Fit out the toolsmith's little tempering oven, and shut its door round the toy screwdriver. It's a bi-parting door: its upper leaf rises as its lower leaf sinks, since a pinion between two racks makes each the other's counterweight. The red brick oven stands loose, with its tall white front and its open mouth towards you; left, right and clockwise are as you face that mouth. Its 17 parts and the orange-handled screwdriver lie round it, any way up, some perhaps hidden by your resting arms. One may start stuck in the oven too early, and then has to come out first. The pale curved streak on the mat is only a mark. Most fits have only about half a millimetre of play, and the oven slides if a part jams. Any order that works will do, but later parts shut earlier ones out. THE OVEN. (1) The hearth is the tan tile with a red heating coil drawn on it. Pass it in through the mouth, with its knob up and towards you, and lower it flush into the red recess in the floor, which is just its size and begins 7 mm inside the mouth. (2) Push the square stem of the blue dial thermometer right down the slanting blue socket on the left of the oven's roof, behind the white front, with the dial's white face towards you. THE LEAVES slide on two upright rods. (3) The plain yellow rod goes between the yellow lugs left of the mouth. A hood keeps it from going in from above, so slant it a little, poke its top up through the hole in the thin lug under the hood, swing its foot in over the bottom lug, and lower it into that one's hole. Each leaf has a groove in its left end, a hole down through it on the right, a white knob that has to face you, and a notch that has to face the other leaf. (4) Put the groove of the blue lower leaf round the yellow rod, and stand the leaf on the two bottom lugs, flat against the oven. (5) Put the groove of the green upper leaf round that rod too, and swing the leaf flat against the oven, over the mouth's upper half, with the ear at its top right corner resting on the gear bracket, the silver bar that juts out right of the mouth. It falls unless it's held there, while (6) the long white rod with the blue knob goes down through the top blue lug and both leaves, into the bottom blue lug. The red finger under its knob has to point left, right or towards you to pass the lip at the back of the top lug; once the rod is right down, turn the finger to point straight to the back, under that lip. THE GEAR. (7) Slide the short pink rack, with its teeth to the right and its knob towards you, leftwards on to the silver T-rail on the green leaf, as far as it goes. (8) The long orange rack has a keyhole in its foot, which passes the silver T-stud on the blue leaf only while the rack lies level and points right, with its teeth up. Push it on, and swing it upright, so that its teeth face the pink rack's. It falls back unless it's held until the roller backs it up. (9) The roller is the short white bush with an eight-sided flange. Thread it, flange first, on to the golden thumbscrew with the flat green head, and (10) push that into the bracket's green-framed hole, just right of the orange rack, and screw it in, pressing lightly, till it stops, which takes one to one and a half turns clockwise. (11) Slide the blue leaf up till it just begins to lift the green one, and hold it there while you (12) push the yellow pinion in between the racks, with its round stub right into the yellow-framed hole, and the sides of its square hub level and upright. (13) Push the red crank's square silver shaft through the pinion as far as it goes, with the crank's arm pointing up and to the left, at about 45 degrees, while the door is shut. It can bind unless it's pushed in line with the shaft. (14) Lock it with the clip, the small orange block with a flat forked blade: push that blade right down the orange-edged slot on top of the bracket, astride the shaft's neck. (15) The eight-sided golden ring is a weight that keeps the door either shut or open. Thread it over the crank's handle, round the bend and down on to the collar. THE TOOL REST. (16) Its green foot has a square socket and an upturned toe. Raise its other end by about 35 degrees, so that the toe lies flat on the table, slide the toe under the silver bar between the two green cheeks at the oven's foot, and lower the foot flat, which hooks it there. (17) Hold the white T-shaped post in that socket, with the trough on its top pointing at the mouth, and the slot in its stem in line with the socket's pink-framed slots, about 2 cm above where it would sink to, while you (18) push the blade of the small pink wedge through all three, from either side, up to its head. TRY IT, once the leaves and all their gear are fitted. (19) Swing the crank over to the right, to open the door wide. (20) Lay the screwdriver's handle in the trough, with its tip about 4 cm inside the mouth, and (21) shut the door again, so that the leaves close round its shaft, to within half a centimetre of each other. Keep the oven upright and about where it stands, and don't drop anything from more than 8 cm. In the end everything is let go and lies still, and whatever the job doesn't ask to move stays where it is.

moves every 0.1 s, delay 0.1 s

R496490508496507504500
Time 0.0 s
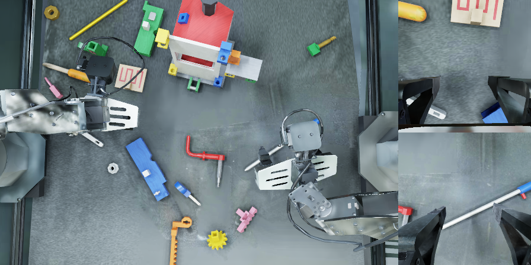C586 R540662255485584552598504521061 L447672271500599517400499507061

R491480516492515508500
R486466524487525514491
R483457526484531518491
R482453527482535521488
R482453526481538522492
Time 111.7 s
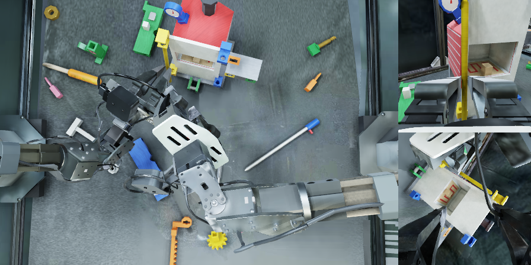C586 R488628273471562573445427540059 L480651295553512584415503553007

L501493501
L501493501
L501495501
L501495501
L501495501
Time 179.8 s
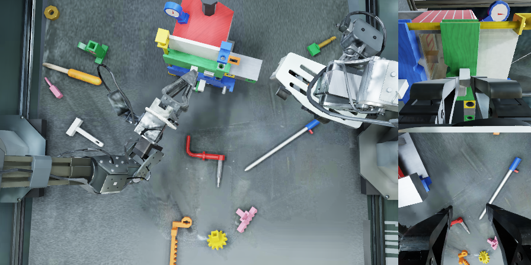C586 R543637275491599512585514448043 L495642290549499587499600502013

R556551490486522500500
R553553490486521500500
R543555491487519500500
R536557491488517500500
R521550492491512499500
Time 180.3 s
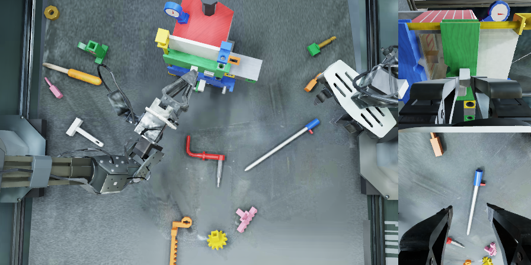C586 R565657273490599497566504425043 L495642290549499587499600502013

R511544493493508498500
R505529494495504497500
R504517496497503497500
R505509497497502497500
R505508497497501497500
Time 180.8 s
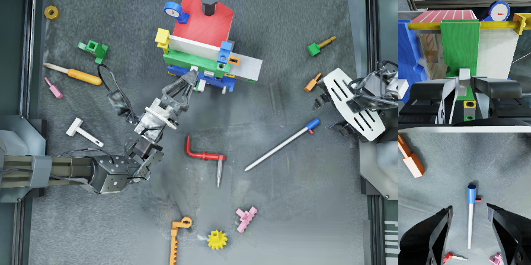C586 R567668271488599493560501420043 L495642290549499587499600502013

R505507497497501497500
R505507497497501497500
R504507497498502498500
R505507497498502497500
R505507497497502497500
R505507497497501497500
R505506497497501497500
R504506497498501497500
R504506497498501497500
R504506497497501497500
R504506497497502497500
R504506498498501498500
R504506498498501498500
R504507497497502497500
R504506497497501497500
R505506497497501497500
R504506497498501497500
R504506498498501498500
R503506498498501498500
R504507497497502497500
R504506497497501497500
R504509497497501497500
R503512497498501497500
R503514497498501497500
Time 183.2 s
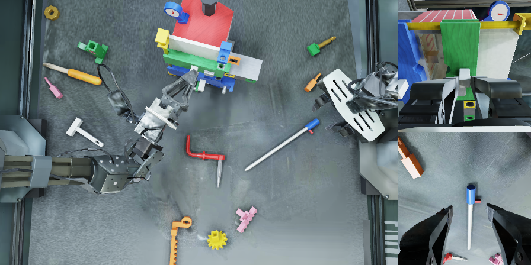C586 R567669271488599492560501420043 L495642290549499587499600502013

R504514497498501497500
R504514495498501497500
R504513494497501497500
R504512494497501497500
R505512495497501497500
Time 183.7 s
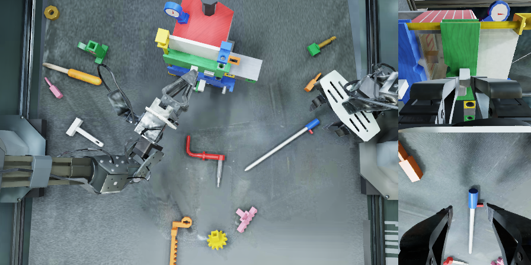C586 R567672271488599493559502420043 L495642290549499587499600502013

R505512495498501497500
R505513495498501497500
R504513495498500497500
R504511495497501497500
R505511495497501497500
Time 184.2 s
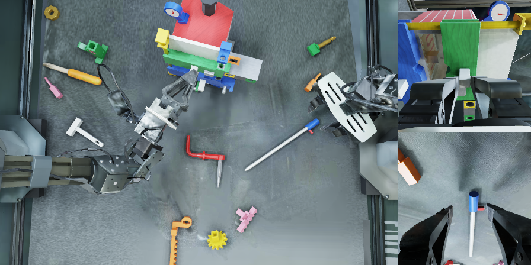C586 R567674271488599493559502419043 L495642290549499587499600502013

R505511495497501497500
R505512495498500497500
R505512495498500497500
R505510495498500497500
R505508496498500497500
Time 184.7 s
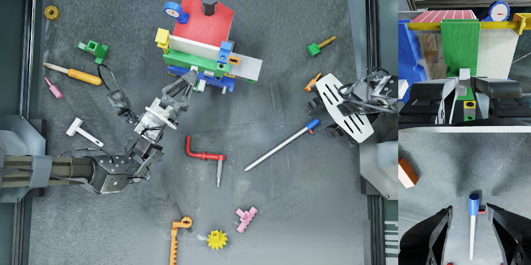C586 R566676271488599493559502419043 L495642290549499587499600502013

R505507496497500497500
R506507495497501496500
R505507496498501497500
R505507496498501497500
R505507495497501497500
R506507495497501497500
R505506496498501497500
R506506496498501497500
R506507496498500497500
R506507495497501497500
R505506496497501497500
R506507496497501497500
R506506496498501497500
R506506496498501497500
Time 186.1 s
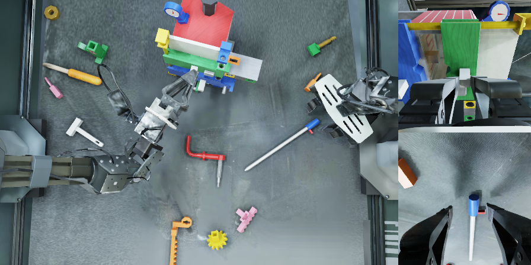C586 R566677271488599493559501419043 L495642290549499587499600502013

R506507496498501497500
R505506496497501497500
R506507496497501496500
R505506496498501497500
R505506496498501497500
R505506496498501497500
R505506496498501497500
R505506496497501497500
R505506496498501497500
R505507496498501497500
R505507496498501497500
R506508495497501497500
R506509495497501497500
R506509495497501497500
R507509495498501497500
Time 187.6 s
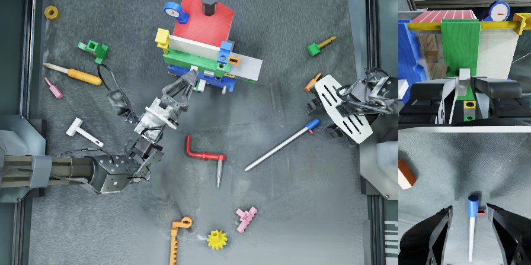C586 R567677271488599493559501419043 L495642290549499587499600502013

R507509495498501497500
R507509495498501497500
R507509495498501497500
R507509495497501497500
R506509495497501497500
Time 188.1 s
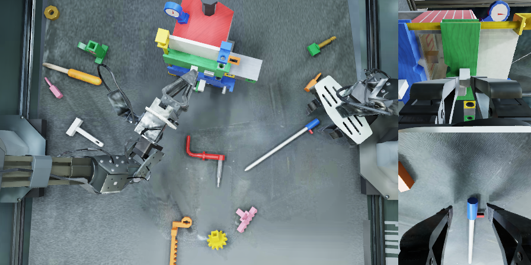C586 R567678270488599493559501419043 L495642290549499587499600502013

R507509495497501497500
R507508495498501497500
R507508496498501497500
R506507496498501497500
R506507495498501497500
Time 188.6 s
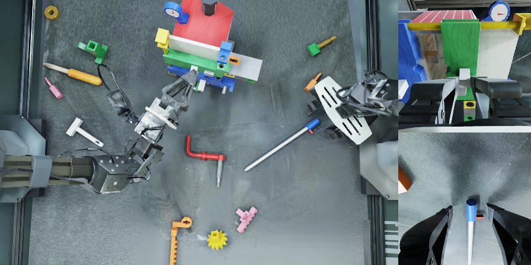C586 R567679270488599493559501419043 L495642290549499587499600502013

R506507495498501497500
R507507495497501497500
R506506496497501497500
R507507495497501496500
R506506496498501497500
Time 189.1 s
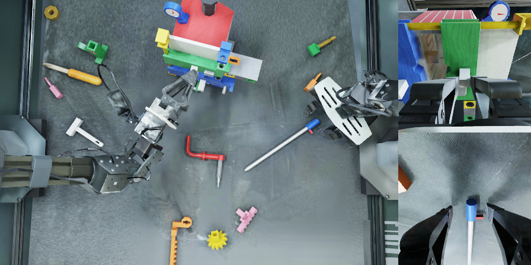C586 R567679270488599493559501420043 L495642290549499587499600502013

R506506496498501497500
R506506497498501497500
R506506496498501497500
R507507496497501497500
R506507495497501497500
R507507496497501497500
R507506496498501497500
R507506496498502497500
R506507496497502496500
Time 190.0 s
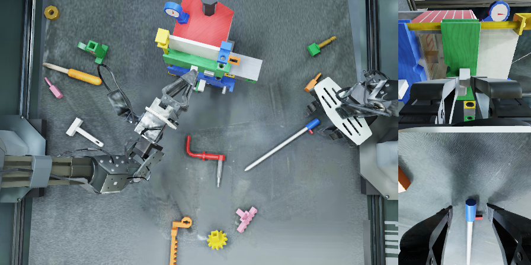C586 R567679270488599493560501420043 L495642290549499587499600502013

R506506496497502497500
R506506497498501497500
R505506497498501497500
R506506497498502497500
R506506497498502497500
R505506497498501497500
R505506496498501497500
R506506496497501497460
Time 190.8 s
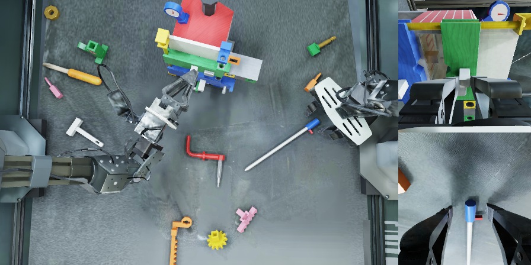C586 R567679270488599493560501420043 L495642290549499587499600502013

R506506496497501497460
R506506496498502497471
R505505497498501497487
R506506496497501497487
R505506496498501497487
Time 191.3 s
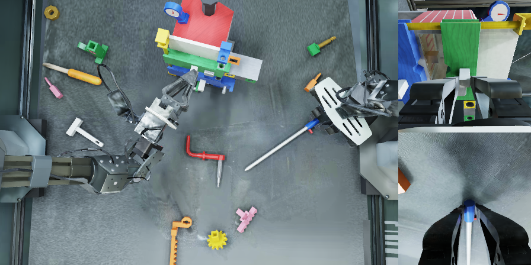C586 R567679270488599493560501420013 L495642290549499587499600502013

R505506497498501497490
R505506497498501497490
R505506496497501497490
R505506496497501497490
R505506497498501497490
R505505497498501498490
R505505497498501497490
R505506497498501497490
R506506497498501497490
R505506497498501497490
R506506496497501497490
R506506497498502497490
R505506497498502497490
R505506497498501497490
R505506497498501497490
R506506496498501497490
R505506497498501497490
R505506497498501497490
R506506496498501497490
R505506496498501497490
R505506496498501497490
R505506497498501497490
R505506496498501497490
R505506496497501497490
R505506496497501497490
R505496497498501497490
R504485498498501498490
R501474499502499497490
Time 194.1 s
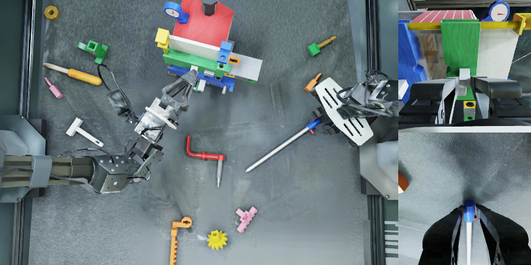C586 R568678269489599492560500420013 L495642290549499587499600502013

R498468500506496495490
R489457504513491493490
R480448508518487491490
R472443512522484490490
R467442514524484489490
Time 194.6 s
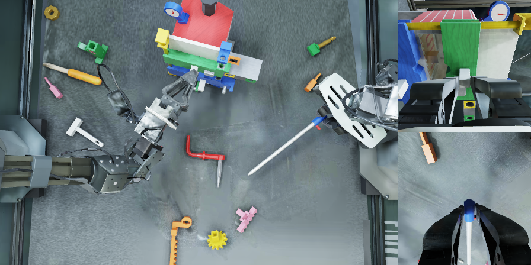C586 R564659271495599509568510427013 L495642290549499587499600502013

R464442515525484489490
R463442516525485489490
R462441516524486489490
R462441517524486490490
R461440516523486490490
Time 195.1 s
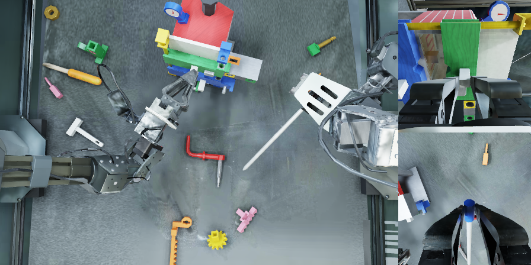C586 R548632277501590545585523452013 L495642290549499587499600502013

R461440516523486490490
R461439515523487491490
R462439515523487491490
R462438515523487492490
R461438514523487492490
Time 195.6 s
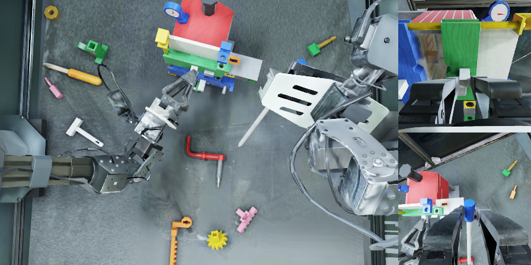C586 R532604283497569572595524481013 L495642290549499587499600502013

R461438514524487492490
R461438513524487492490
R460437513524486492490
R460437513525485492490
R463451512526485493490
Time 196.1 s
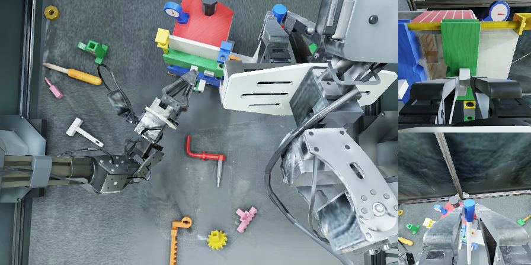C586 R517576289486541590599513510013 L495642290549499587499600502013

R467466510526485493490
R476491506518489494490
R486511504512493495490
R495513503506498497490
R498506502
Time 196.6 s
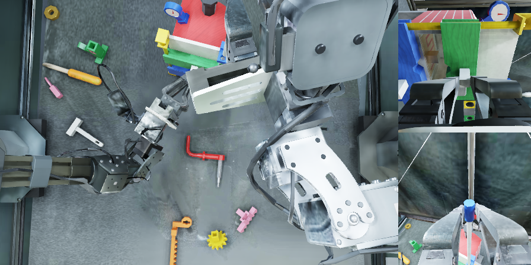C586 R507568291472518594596500529013 L495642290549499587499600502013

R500501502
R500501503
R500500503
R500501502
R500501503
R500500503
R500500502
R500500503
R499501502
R499500503
R500500503
R499501502
R499501503
R499500503
R500500503
R500500502
R500500502
R499500503
R499500503
R499500503
R499500502
R499500502
R499501502
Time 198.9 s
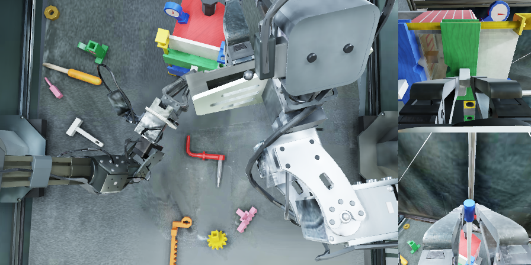C586 R507568291472516594596499529013 L495642290549499587499600502013

hold
hold
hold
R500503501
R500505501
R499507501
